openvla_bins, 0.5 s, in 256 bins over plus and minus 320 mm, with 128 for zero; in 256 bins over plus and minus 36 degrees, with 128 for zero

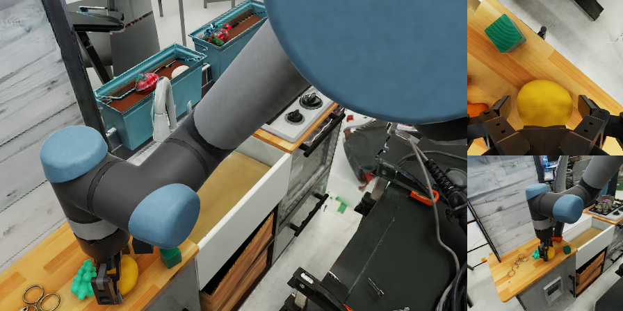R -190 200 695, 0 71 70, 4 70 -71, 84. Camera 660, 0 -71 -70

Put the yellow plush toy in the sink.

128 127 127 128 128 128 133
